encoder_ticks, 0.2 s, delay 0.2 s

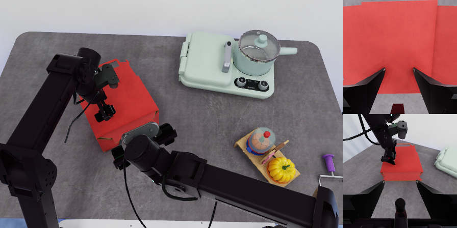R joints 65 94 77 -23 30 22, 279 70 212, 72 39 -58, 47 -88 -1, 86. L joints -11 118 113 -76 10 50, 414 184 136, 11 -20 -97, -89 -46 -1, 70. Camera 0 2 850, 48 -4 -88, -2 -100 3
2785,3117,2925,1786,2387,2295,86,1918,3386,3336,1180,2165,2613,70

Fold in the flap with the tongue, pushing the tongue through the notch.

2740,3213,3010,1741,2327,2284,86,1920,3399,3330,1166,2133,2615,70
